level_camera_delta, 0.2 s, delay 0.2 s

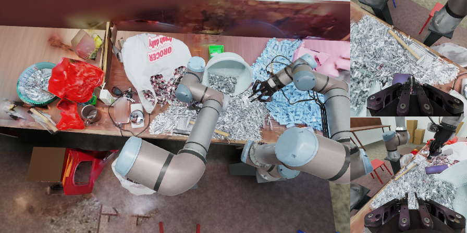R 410 1044 390, -58 76 -28, -44 0 90, 20. L 89 1081 391, 0 99 -17, -89 -8 -44, 6. Camera 1208, 0 96 27, 100 0 0

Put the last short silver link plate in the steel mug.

R500500500500500500499 L340481567506442503498
